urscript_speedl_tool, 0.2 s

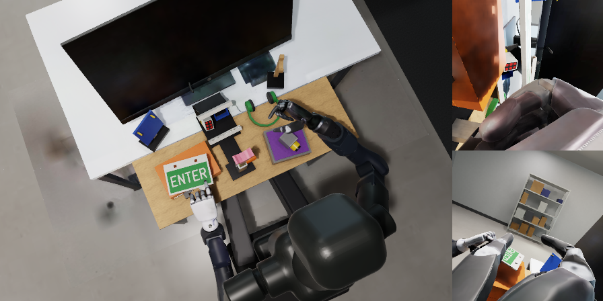R 142 1116 307, -85 -17 -49, -40 -39 83, 34, tips 16 90 172, 17 140 186, 0 92 117, -19 97 120, -36 104 117. L -72 1297 151, -7 13 99, -14 -98 12, 3, tips -1 103 160, -1 130 171, 10 97 113, 24 100 112, 41 104 109. Camera 1456, 0 98 20, 100 0 0

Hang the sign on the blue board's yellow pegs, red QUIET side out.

speedl(in_tool([0.000, 0.000, 0.000, 0.00, 0.00, 0.00]), a=5) # right
rq_move(168) # right
set_thumb([0.000, 0.000, 0.000]) # right
set_index([0.000, 0.000, 0.000]) # right
set_middle([0.000, 0.000, 0.000]) # right
set_ring([0.000, 0.000, 0.000]) # right
set_little([0.000, 0.000, 0.000]) # right
speedl(in_tool([0.037, 0.173, -0.060, 0.13, -0.57, -0.37]), a=5) # left
rq_move(255) # left
set_thumb([0.000, 0.000, 0.000]) # left
set_index([0.000, 0.000, 0.000]) # left
set_middle([0.000, 0.000, 0.000]) # left
set_ring([0.000, 0.000, 0.000]) # left
set_little([0.000, 0.000, 0.000]) # left
